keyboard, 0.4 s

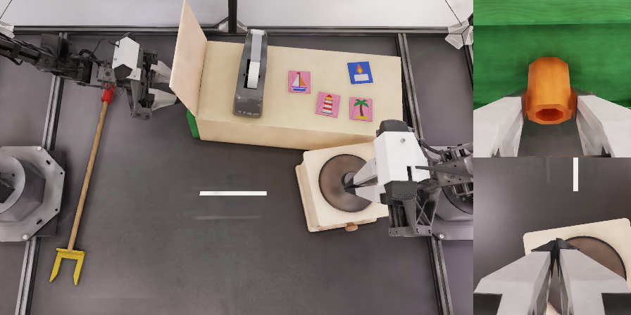R 194 544 123, -57 82 0, -1 -1 100, 0. L -114 733 385, 92 39 -2, -2 1 -100, 32. Camera 795, 1 95 30, 100 -1 0

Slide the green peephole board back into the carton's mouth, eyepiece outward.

L> d7 f1 w2 e3 x19
